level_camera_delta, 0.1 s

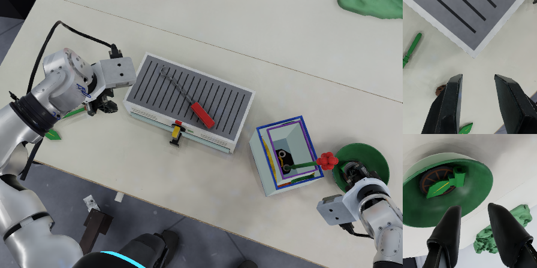R 303 746 126, 8 82 56, -62 -40 68, 26. L -179 718 263, 25 97 2, 30 -6 -95, 30. Camera 827, 0 96 26, 100 0 0

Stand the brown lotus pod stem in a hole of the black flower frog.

R500500500500500500501 L458519511498494514501
